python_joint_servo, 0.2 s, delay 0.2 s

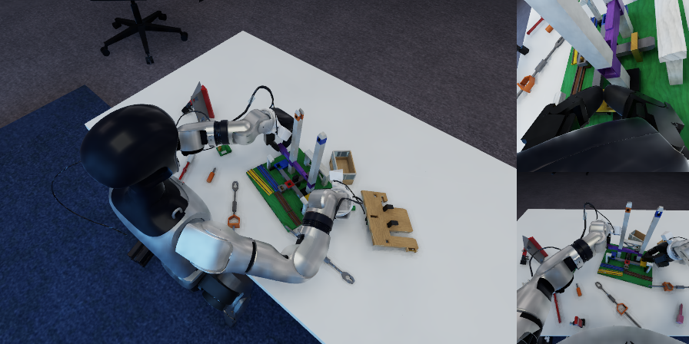R joints -41 -49 29 11 17 61 28, 334 -160 42, -15 83 -54, 87 -15 -47, 0, tips -11 82 124, -10 90 123, -49 43 59. L joints -67 10 -52 34 33 43 -33, 399 9 65, -13 -14 -98, 95 -29 -9, 15, tips 6 71 125, 7 92 131, 46 40 57. Camera -106 -358 794, 43 39 -81, 67 -74 0
right.servo_j([-0.716, -0.850, 0.507, 0.186, 0.298, 1.059, 0.490])
right.gripper.move(0.000)
right.move_thumb(-0.011, 0.082, 0.124)
right.move_index(-0.010, 0.090, 0.123)
right.move_middle(-0.049, 0.043, 0.059)
left.servo_j([-1.177, 0.176, -0.904, 0.591, 0.569, 0.747, -0.580])
left.gripper.move(0.015)
left.move_thumb(0.006, 0.071, 0.125)
left.move_index(0.007, 0.092, 0.131)
left.move_middle(0.046, 0.040, 0.057)

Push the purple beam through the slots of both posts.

right.servo_j([-0.730, -0.820, 0.516, 0.194, 0.293, 1.073, 0.473])
left.gripper.move(0.000)
left.move_index(0.007, 0.093, 0.131)
